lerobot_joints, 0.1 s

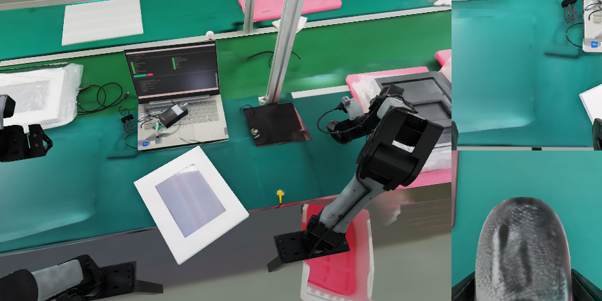R joints -41 109 73 -42 -21 -52, 332 -520 56, 38 13 -91, 23 -97 -5, 61. L joints 13 76 98 -83 6 10, 272 359 315, 49 2 -87, 3 -100 0, 98. Camera -91 -36 817, 48 -8 -87, -17 -99 0
{"right_j1.pos": -41.1, "right_j2.pos": 108.5, "right_j3.pos": 73.2, "right_j4.pos": -42.2, "right_j5.pos": -20.6, "right_j6.pos": -51.5, "right_grip.pos": 62, "left_j1.pos": 13.4, "left_j2.pos": 75.7, "left_j3.pos": 97.5, "left_j4.pos": -83.2, "left_j5.pos": 5.6, "left_j6.pos": 10.5, "left_grip.pos": 100}

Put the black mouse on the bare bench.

{"right_j1.pos": -44.3, "right_j2.pos": 106.7, "right_j3.pos": 71.3, "right_j4.pos": -38.9, "right_j5.pos": -19.8, "right_j6.pos": -48.5, "right_grip.pos": 51, "left_j1.pos": 13.4, "left_j2.pos": 75.7, "left_j3.pos": 97.5, "left_j4.pos": -83.2, "left_j5.pos": 5.6, "left_j6.pos": 10.5, "left_grip.pos": 100}
